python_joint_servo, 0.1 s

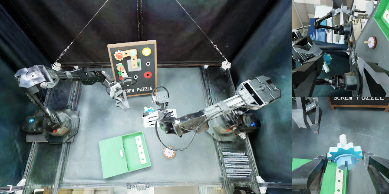R joints 20 0 8 -44 72 108, -14 -41 243, 54 43 -72, 33 -90 -29, 53. L joints 37 11 32 -88 82 37, 25 66 207, -77 -64 -10, 3 13 -99, 53. Camera -286 -20 962, 44 -1 -90, -1 -100 0
right.servo_j([0.357, -0.008, 0.137, -0.768, 1.263, 1.887])
right.gripper.move(0.053)
left.servo_j([0.643, 0.186, 0.550, -1.531, 1.439, 0.638])
left.gripper.move(0.053)

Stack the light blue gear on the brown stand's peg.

right.gripper.move(0.012)
left.servo_j([0.608, 0.223, 0.571, -1.697, 1.375, 0.558])
left.gripper.move(0.054)
